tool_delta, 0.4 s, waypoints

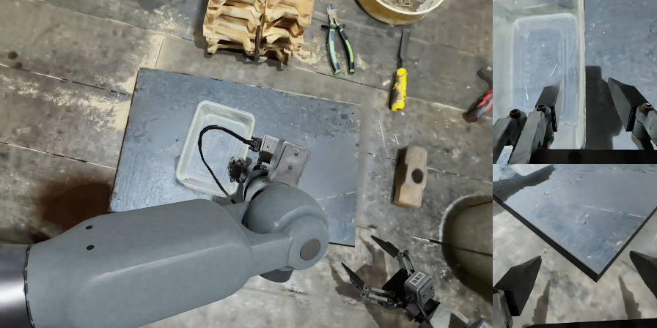R 302 640 -47, -53 54 66, 80 5 60, 89. L 66 624 135, -6 89 45, 95 19 -25, 45. Camera 699, 10 97 20, 99 -10 0

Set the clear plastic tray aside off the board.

R500499500499499501501 L499497531499500501496
